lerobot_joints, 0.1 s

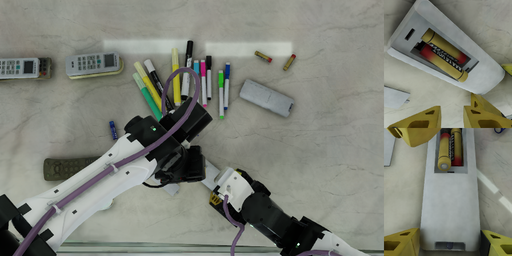R joints 56 84 13 30 4 4, 186 -59 14, 48 57 -67, 77 -64 1, 44. L joints -46 108 73 -50 20 -49, 210 10 56, -19 -30 -94, 7 -95 29, 16. Camera 151 -1 847, 20 1 -98, 0 -100 -1
{"right_j1.pos": 55.8, "right_j2.pos": 83.7, "right_j3.pos": 12.5, "right_j4.pos": 29.8, "right_j5.pos": 3.9, "right_j6.pos": 3.7, "right_grip.pos": 48, "left_j1.pos": -45.6, "left_j2.pos": 107.6, "left_j3.pos": 73.3, "left_j4.pos": -50.2, "left_j5.pos": 19.6, "left_j6.pos": -48.9, "left_grip.pos": 17}

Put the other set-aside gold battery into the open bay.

{"right_j1.pos": 55.8, "right_j2.pos": 83.7, "right_j3.pos": 12.5, "right_j4.pos": 29.8, "right_j5.pos": 3.9, "right_j6.pos": 3.7, "right_grip.pos": 36, "left_j1.pos": -43.2, "left_j2.pos": 112.4, "left_j3.pos": 80.2, "left_j4.pos": -54.5, "left_j5.pos": 30.3, "left_j6.pos": -12.4, "left_grip.pos": 17}
